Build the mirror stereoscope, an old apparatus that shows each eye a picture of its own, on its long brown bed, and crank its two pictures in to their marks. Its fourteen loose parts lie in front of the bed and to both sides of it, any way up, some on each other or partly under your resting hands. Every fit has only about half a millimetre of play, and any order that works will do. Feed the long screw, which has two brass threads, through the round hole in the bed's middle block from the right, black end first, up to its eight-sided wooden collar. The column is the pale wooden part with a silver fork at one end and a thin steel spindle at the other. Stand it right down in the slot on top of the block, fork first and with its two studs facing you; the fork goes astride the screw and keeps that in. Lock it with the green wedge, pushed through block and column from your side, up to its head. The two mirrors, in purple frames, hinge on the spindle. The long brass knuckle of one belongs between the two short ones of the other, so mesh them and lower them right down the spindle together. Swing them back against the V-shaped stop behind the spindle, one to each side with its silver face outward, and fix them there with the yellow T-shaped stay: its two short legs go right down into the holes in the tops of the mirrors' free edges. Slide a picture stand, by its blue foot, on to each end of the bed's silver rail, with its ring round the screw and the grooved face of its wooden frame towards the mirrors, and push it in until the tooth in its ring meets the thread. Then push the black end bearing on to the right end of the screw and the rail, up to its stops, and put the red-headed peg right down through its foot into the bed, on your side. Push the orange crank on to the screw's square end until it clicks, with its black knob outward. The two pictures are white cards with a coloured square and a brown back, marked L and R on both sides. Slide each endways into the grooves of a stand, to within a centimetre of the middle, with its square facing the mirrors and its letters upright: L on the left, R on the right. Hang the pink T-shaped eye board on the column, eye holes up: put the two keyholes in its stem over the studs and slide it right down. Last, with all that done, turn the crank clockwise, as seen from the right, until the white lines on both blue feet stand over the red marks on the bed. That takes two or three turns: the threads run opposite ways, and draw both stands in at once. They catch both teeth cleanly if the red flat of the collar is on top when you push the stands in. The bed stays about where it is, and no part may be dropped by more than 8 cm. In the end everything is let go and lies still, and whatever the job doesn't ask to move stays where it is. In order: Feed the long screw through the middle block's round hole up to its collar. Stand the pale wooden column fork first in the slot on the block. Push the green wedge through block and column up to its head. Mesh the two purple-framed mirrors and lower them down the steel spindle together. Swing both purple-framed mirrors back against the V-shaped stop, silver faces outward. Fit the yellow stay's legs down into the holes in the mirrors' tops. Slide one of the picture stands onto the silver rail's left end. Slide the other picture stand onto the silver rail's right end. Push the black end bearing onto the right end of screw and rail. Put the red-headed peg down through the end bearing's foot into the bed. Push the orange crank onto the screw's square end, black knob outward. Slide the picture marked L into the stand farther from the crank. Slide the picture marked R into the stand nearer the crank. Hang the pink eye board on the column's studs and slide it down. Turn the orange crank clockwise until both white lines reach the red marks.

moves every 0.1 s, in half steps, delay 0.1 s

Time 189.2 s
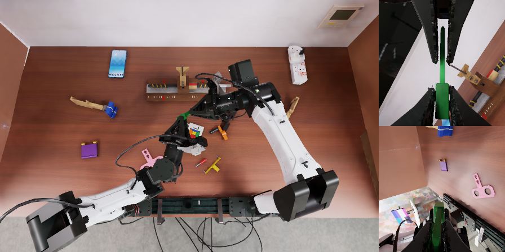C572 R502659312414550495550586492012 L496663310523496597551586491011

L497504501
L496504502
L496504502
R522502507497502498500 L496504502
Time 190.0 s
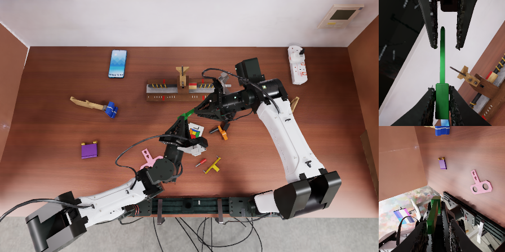C572 R507658312414551495551585489017 L496663310524496597551586491011

R535468502507498500500 L497504501
R530470506509498501500 L497504501
R515484510511498502500 L497504501
R506498509506498502500
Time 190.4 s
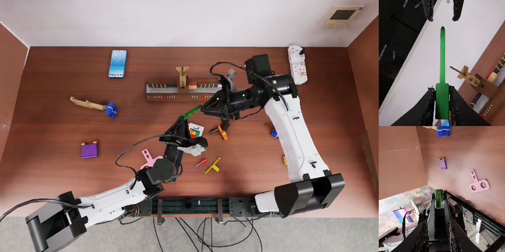C572 R511654312414551496551586491017 L496663310524496597551586491011

R506502506
R506502506
R506502506
R506502506
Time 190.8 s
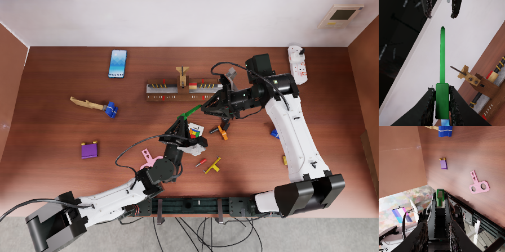C572 R512653312414550496550586493017 L496663310523496597551586491011

R504502505
R501504506
R499506504
R499504502
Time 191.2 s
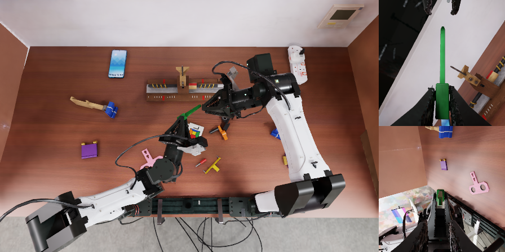C572 R512653313414550496550586493017 L496663310523496597551586491011

hold
hold
hold
hold
hold
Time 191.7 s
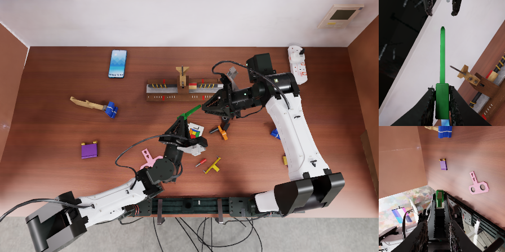C572 R512653313414550496550586493017 L496663310523496597550586491011

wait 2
R503526514508496496535 L513506513491502492490
R506550528514494493535 L524512526485504483490
R507568548530488491516 L531518540476502472490
R508580556536486490500 L540510548472502459490
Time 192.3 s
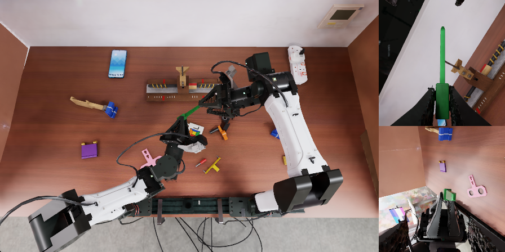C572 R512655316414550497550586499051 L496669312521504598550585486011

R508582556540482491500 L537514549469500453490
R508580553543480490500 L535520548468496450490
R507576550544478491500 L529524543468494450490
R505574549546478492500 L524528543470490451490
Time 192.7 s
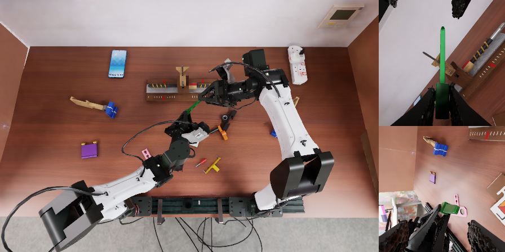C572 R512664327414552502551583523051 L499677320518520596562574473011

R508580549545478490500 L522526543470488451490
R510588545544478488500 L522526543470486451490
R513594542543478486500 L521524541470484451490
R512598539543480486500 L519524539472482452490
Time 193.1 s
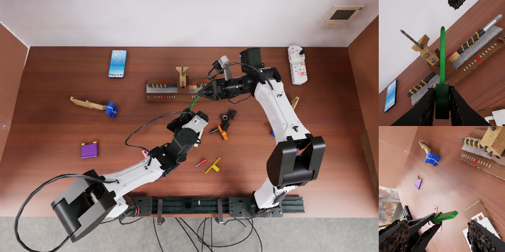C572 R512673337415552507548573549051 L499686326514536592576556467011

R514600536543480486500 L516526537473478453490
R515600532542480485500 L513526535472476455490
R516600530540480483500 L509526533474474456490
R517602528541478482500 L509524533476472457490
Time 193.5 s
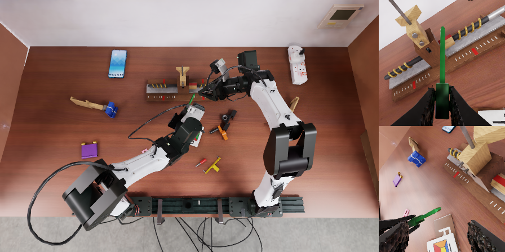C572 R513684345416553512545555570051 L498695330508550586588537470011

R517600526541478482500 L508526532476470457490
R518600524541480482500 L506526531476470460490
R515578510526486486500 L511510524486478467490
R513570502519488486500 L509508523487478469490
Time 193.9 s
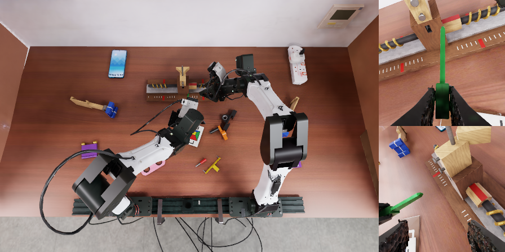C572 R514695352418554517539534585051 L495703334502562579596520482011

R513562502518490488500 L506512521486476471490
R513554499514492490500 L506508521488480475490
R511548491506496492500 L507508522491480477490
R509538487500498493500 L509502526492482480490
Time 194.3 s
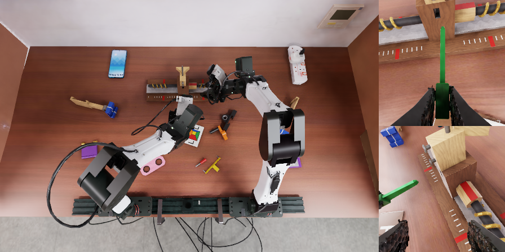C572 R515700354418555518536523591051 L493708335499569573599509493011

R506534487497500493500 L508502527492484483490
R506532487496500495500 L508496527497490486490
R506532487493502496500 L513490528499494490490
R505526489495502497500 L514488529500498493490
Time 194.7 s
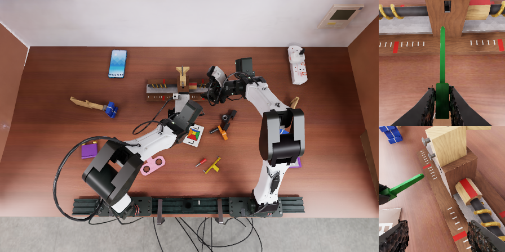C572 R515702354419556518535522591051 L492710337497572569600503501011

R503516495 L514486529502500494490
R502508497 L512486529
L513486523
L514486519
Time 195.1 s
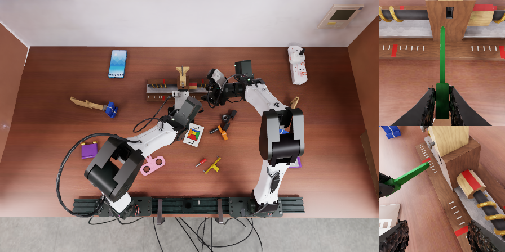C572 R516705353420557518536522591051 L492711340497573569600501503011

L514486514
L513486513
L513486513
L513486513
L511488509
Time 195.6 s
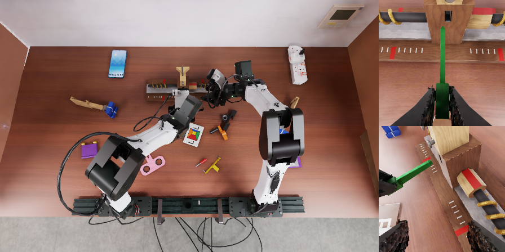C572 R516705352420557518536522591051 L493710341498572569600500503011

L506494506
L503498502
hold
hold
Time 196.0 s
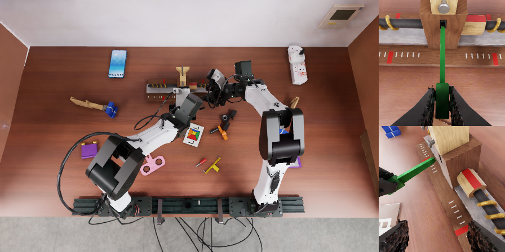C572 R516705352420557518536522591051 L494709342499572570600499503011

hold
hold
L499500502494502498490
L501500503488502499490
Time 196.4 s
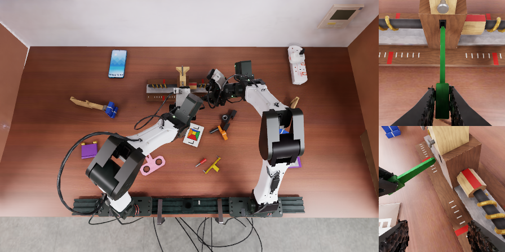C572 R516705352420557518536522591051 L494709342499572569600500502011

L501498506491502499490
L504498505
hold
hold
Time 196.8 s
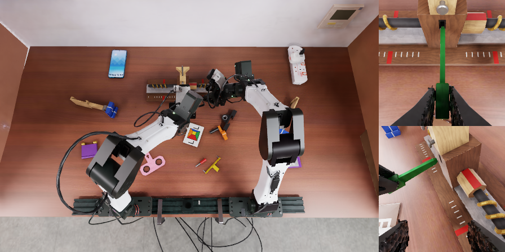C572 R516705352420557518536522590051 L494709343500575566600500501011

hold
hold
L497500501497500498490
hold
L501498503
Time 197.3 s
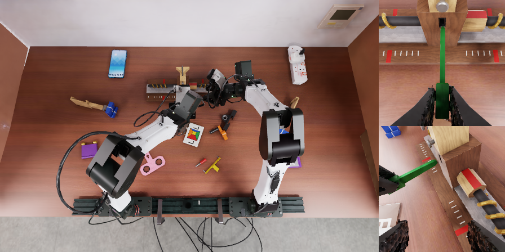C572 R516705352420557518536523590051 L494709342500576565600499501011

L502496504
L502498504
hold
L501500503
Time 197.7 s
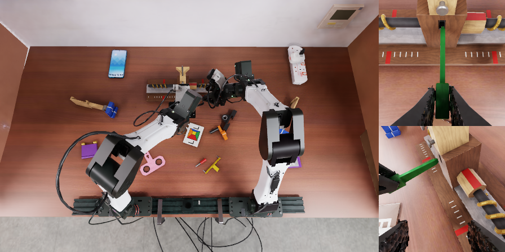C572 R516705352420557518536523590051 L494709343501576565600498501011

L498500503
L499500504
L498500503
L498502503
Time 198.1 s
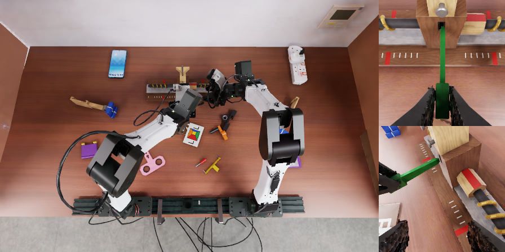C572 R516705352420557518536523590051 L494709343501576565600498501011

L498500503
hold
L499500502
L499502502
L499502502
L499500502
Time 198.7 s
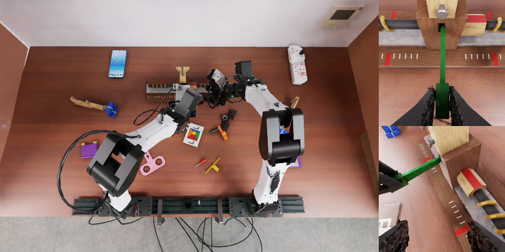C572 R516705352420557518536523590051 L494709344501576565600498501011

L499498502
L499496502
hold
L502498501
L504498501
L506498499
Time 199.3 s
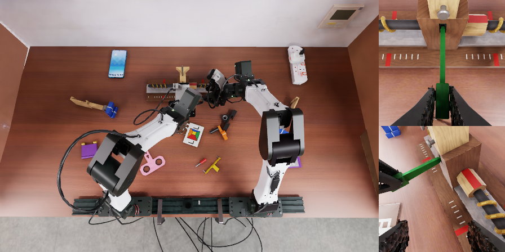C572 R516705352420557518536523590051 L494709344501576565600498501011

L506500499
L506502499
L506504499
L503504499
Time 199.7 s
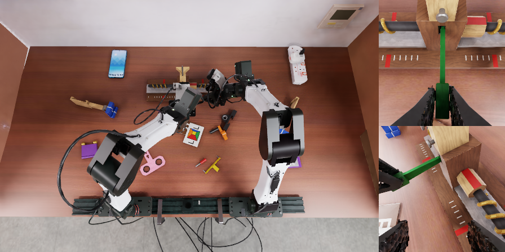C572 R516705352420557518536523590051 L494708345501576565600498501011

L500506500
L500502500
L497502501
hold
L497500501
L500498500
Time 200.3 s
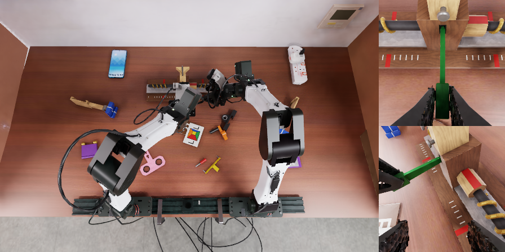C572 R516705352420557518536523590051 L494709345500577564600499501011

L503498499
L503498499
L506500499
L504500501
L503500502
L502500504
hold
L501500503
L501500503
L499498504
L501498506
L502498504
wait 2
